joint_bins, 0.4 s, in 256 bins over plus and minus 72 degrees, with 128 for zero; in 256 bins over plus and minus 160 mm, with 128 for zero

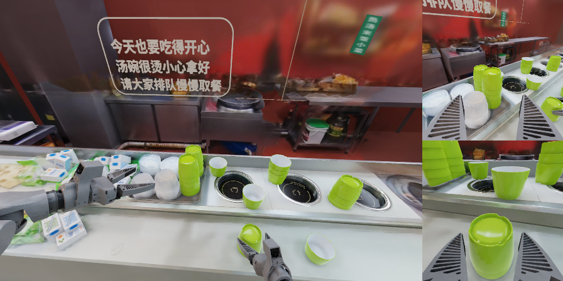R joints -85 -9 -9 -100 4 -4 -1, 451 -163 -25, 85 14 -50, 16 -99 0, 118. L joints 73 31 -30 -119 -20 31 -56, 528 279 266, 71 -59 -38, -64 -77 0, 119. Base. Camera 59 23 734, 84 -1 -54, -1 -100 0

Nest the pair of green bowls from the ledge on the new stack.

131 128 128 131 128 128 129 160 128 128 128 128 128 128 128 254 128 128 128
